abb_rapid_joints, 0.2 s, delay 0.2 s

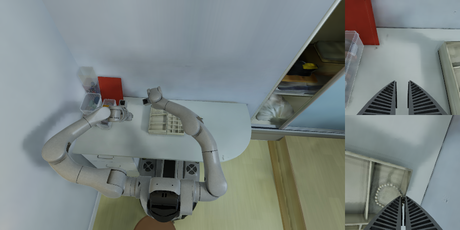R joints 30 12 -118 -56 41 -42 57, 653 114 94, 41 1 -91, 87 29 40, 5. L joints -83 70 163 -123 -151 37 51, 516 312 119, 50 2 -87, 3 -100 -1, 23. Camera -165 -32 1220, 55 2 -84, 6 -100 1
T_ROB_R: MoveAbsJ [30.4,11.7,-118.1,-56.0,40.6,-42.3,57.5], vmax, fine, tool0;
T_ROB_R: g_MoveTo 4.8;
T_ROB_L: MoveAbsJ [-82.6,69.9,163.0,-122.5,-150.6,37.5,50.6], vmax, fine, tool0;
T_ROB_L: g_MoveTo 22.8;

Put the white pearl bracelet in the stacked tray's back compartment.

T_ROB_R: MoveAbsJ [28.8,11.7,-118.3,-56.4,40.6,-42.8,56.1], vmax, fine, tool0;
T_ROB_R: g_MoveTo 0.0;
T_ROB_L: g_MoveTo 23.6;
